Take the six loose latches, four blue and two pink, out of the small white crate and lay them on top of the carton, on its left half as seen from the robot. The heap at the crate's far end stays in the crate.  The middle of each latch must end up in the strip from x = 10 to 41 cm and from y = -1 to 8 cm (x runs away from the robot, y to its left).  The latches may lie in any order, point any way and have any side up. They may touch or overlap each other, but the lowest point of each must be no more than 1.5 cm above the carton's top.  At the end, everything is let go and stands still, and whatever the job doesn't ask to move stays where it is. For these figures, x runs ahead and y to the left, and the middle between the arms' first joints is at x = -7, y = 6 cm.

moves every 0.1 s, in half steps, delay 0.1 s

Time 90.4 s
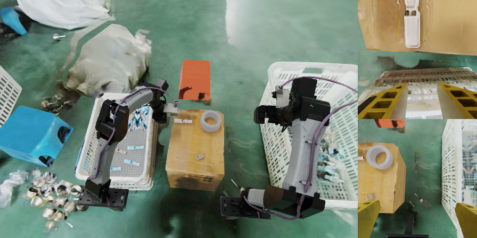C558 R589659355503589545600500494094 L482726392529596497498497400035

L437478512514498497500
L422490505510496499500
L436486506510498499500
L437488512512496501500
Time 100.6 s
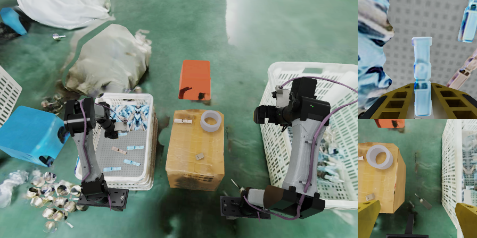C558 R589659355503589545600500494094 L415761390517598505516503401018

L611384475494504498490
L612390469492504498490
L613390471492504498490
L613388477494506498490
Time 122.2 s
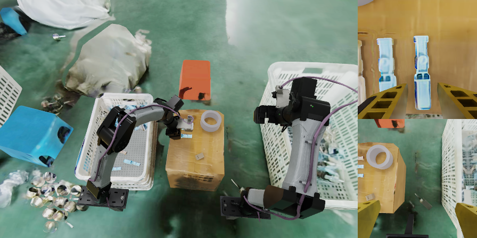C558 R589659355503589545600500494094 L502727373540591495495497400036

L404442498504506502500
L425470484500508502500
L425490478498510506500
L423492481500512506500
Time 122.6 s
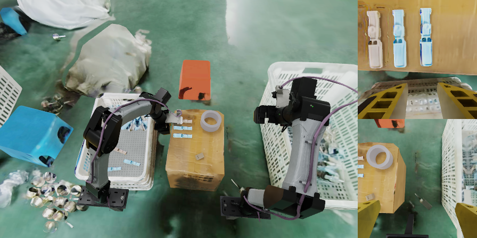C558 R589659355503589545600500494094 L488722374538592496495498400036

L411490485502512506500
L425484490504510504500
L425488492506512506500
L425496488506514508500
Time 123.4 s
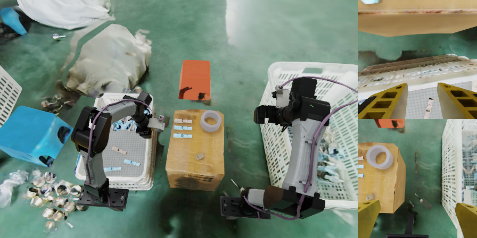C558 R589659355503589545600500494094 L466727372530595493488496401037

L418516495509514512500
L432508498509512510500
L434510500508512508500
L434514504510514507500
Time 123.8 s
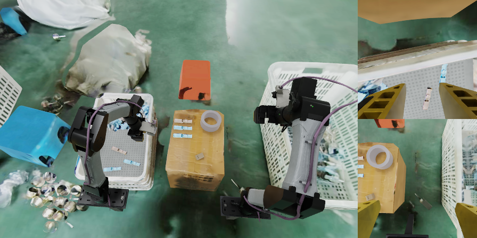C558 R589659355503589545600500494094 L455733370524597492484496401040

L422526499509514510500
L436520498509512510500
L438524500509514510505
L438532502509514510505
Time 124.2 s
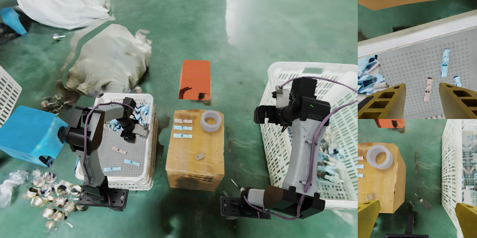C558 R589659355503589545600500494094 L445738370519598494480498402041

L426544500507514512500
L438538498503510510500
L440542496503510510500
L438544496502510508500
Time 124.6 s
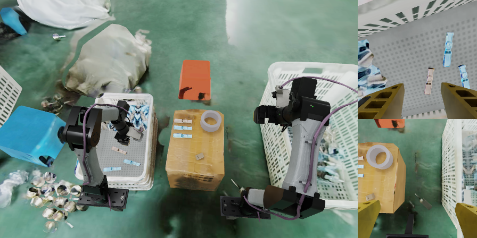C558 R589659355503589545600500494094 L436744371514599496476499403045

L428554494502510508500
L440544494500510508500
L444546495502510506500
L446548499502510504500
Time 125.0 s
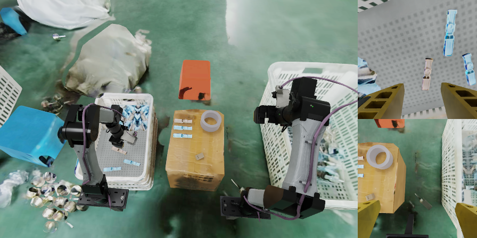C558 R589659355503589545600500494094 L426752370511599496473499404045

L442554495502506502500
L444552493
L455542493
L468534498502506500500
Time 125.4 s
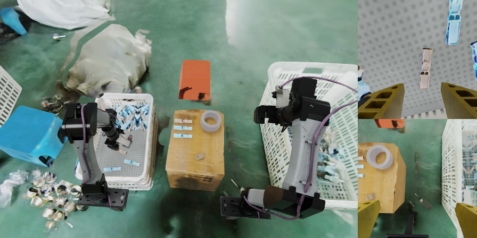C558 R589659355503589545600500494094 L418761370509600497473499404045

L480520495
L484518493
L485516491
L485518487
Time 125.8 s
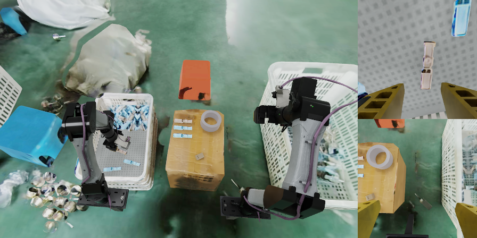C558 R589659355503589545600500494094 L415765371509600499471501404045

L487516487
L489514489
L491514488
L491512488
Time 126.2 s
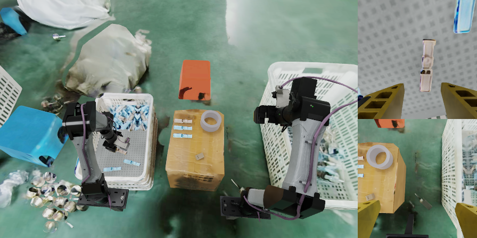C558 R589659355503589545600500494094 L414767371509600499470501405045

L491510488
L491508490
L493506490
L493504488
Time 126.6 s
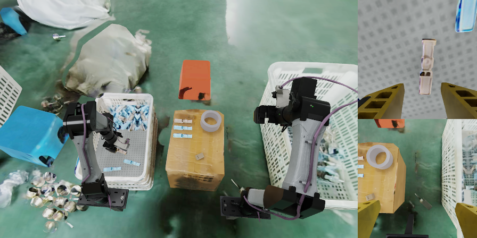C558 R589659355503589545600500494094 L413769371509600499470501405045

L493500490
L493498490
L493498488
L495498488
L495498488
L495498488
L495498488
L495498488
L495498488
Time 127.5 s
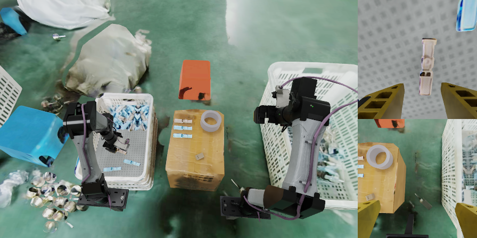C558 R589659355503589545600500494094 L413770371509600499470502405045

L497498488
L499498490
L501498490
L501498490
L502498492
L501498490
L501498490
L502498492
L502498492
L502498492
L502498492
L497512490
L494524492
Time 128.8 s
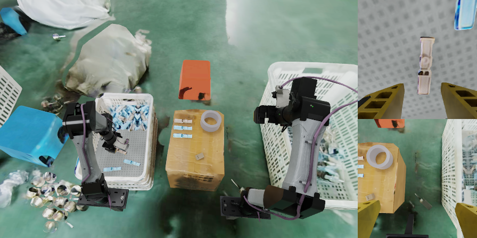C558 R589659355503589545600500494094 L412770370509600498470501405045

L492530492496498500500
L492530500
L495524512
L495520520508500502500
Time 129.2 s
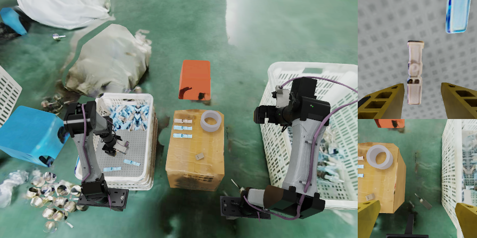C558 R589659355503589545600500494094 L412774367510599493471497404045

L495516520508500502500
L495516518506500502500
L495518516506500502500
L495516516
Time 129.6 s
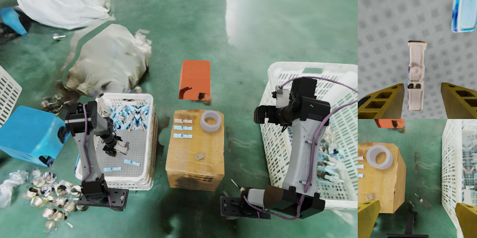C558 R589659355503589545600500494094 L412777367510599494471497404045

L495510516506500502500
L495504516506500502500
L495502516
L497500516
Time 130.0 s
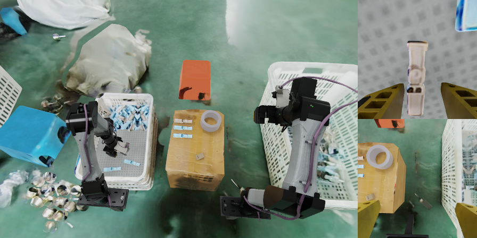C558 R589659355503589545600500494094 L412778367509599495471497404045

L497500514
L497500514
L497500514
L497500514
L497500514
L497500514
L497500512
L498502508
L498502504
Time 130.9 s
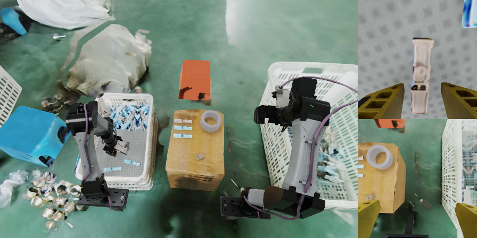C558 R589659355503589545600500494094 L411778369509600496471499404045

hold
hold
hold
L500502500500498500460
L500502500500498500460
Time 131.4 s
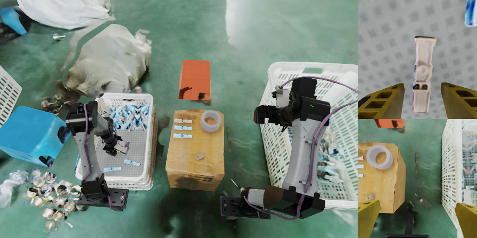C558 R589659355503589545600500494094 L411778369509600497471500404034

L500500500500500500476
L500500498500500498482
L500500498500498498482
L500500500500498500482
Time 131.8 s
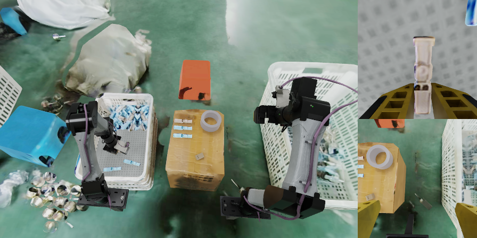C558 R589659355503589545600500494094 L411778369509600497471500404018

L504480498
L508458498
L522418497
L536380496
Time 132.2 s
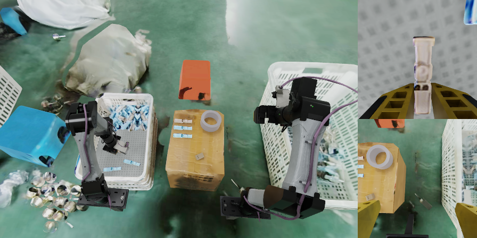C558 R589659355503589545600500494094 L411777369509600497471500404018

L556358493
L571358484496496498490
L582370467490492497490
L586376457486486497490
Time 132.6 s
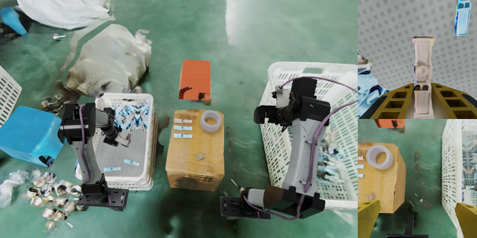C558 R589659355503589545600500494094 L420754373508600502470505405018

L594382456486482497490
L600380464490480497490
L611388471494478498490
L616396469494476498490
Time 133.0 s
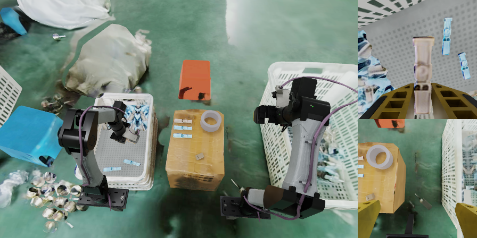C558 R589659355503589545600500494094 L433739370508600500472502404018

L606418470494474498490
L593434473494474498490
L583444475494476498490
L559456482496480498490
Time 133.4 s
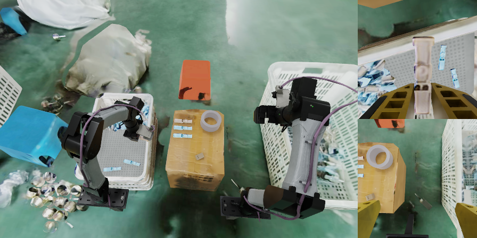C558 R589659355503589545600500494094 L451729367508600499478501403018

L561460486498482498490
L571468482498482498490
L587468481498484498490
L569478486498486498490
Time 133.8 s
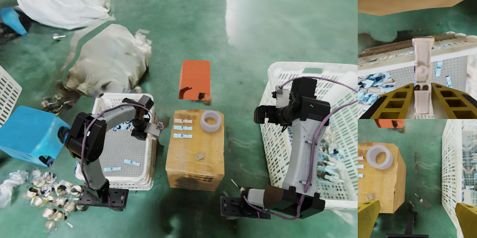C558 R589659355503589545600500494094 L461723366509600499484501401018

L565484488498486500490
L569486486498486500490
L585482487498486500490
L571484488500488498490
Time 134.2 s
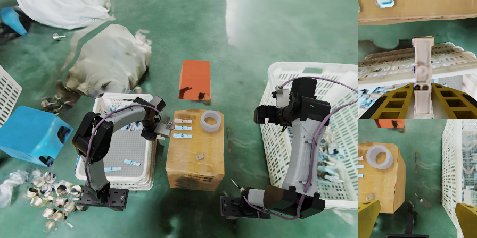C558 R589659355503589545600500494094 L473722364509600499488500401018

L569486488500488498490
L569488488498486500490
L584490489498488500490
L570490490500490500490
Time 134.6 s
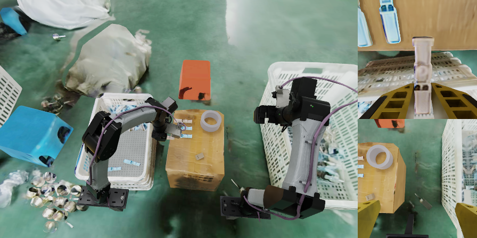C558 R589659355503589545600500494094 L485721363509600499491500400018

L567498484500492500490
L565506486500492500490
L570512492500492500490
L560522494500494500490
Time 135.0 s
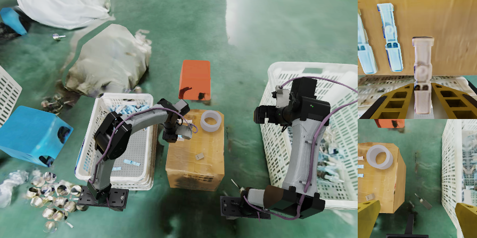C558 R589659355503589545600500494094 L497723362509600499492500400018

L546524493
L532524494
L526522500504494498490
L526516502506496496490
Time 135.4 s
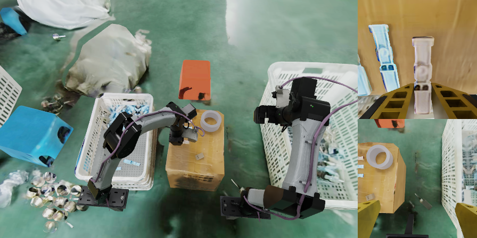C558 R589659355503589545600500494094 L501728360507600497493497400018

L524514505506498494490
L520510503504498496490
L516514501
L514516497
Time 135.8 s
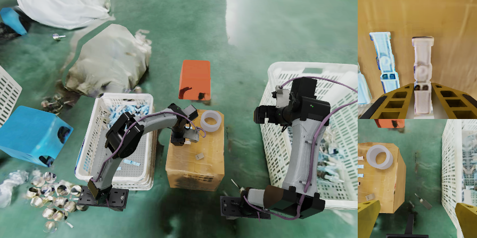C558 R589659355503589545600500494094 L503730361508600498494499400018

L514512497
L512510497
L510512495
L508512494
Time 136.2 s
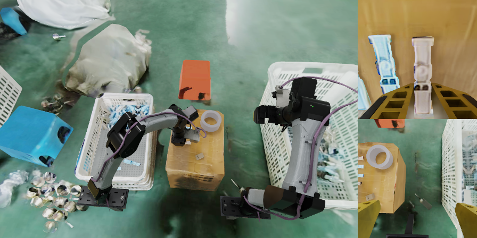C558 R589659355503589545600500494094 L504731362509600499494499400018

L506510492
L506508492
L506506492
L506506492
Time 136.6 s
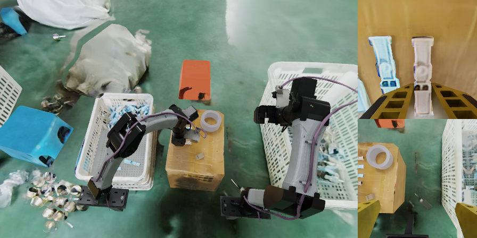C558 R589659355503589545600500494094 L504732362509600499494500400018

L506506492
L506506492
L506506492
L506506492
L504506494
L502504496
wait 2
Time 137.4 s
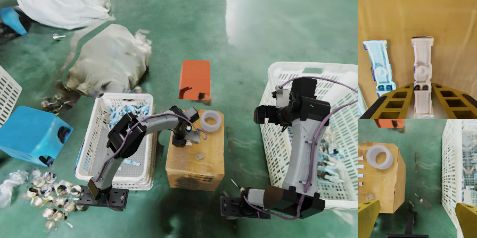C558 R589659355503589545600500494094 L505733361509600499494499400018

hold
L498500500500500500519
L498500500500500500519
L500500500500500500517
hold
